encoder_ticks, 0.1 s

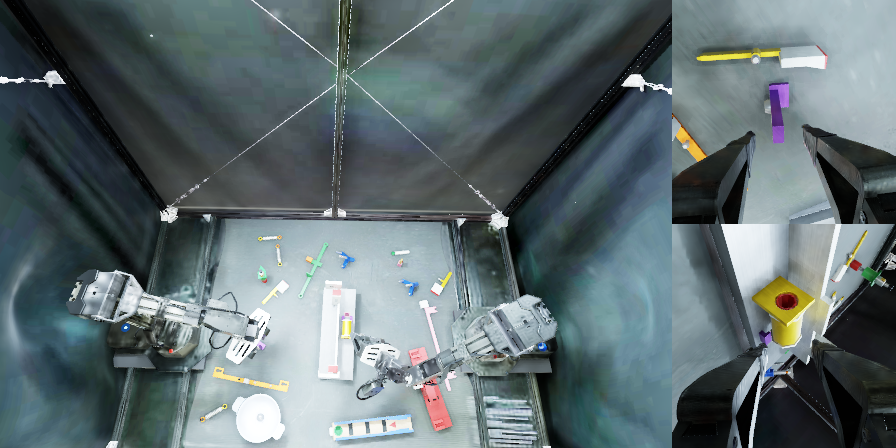R joints 24 8 41 -80 49 10, -2 -70 84, 54 60 -58, -3 71 70, 30. L joints -6 -12 47 1 54 -158, -27 221 66, 0 -2 -100, 87 -49 1, 33. Camera -219 19 1244, 45 -2 -89, 1 -100 2
2318,2142,2514,1134,2606,2156,30,1983,1915,2581,2059,2661,253,33

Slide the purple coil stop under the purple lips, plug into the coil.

2318,2142,2514,1134,2606,2156,29,1981,1922,2586,2060,2659,256,31
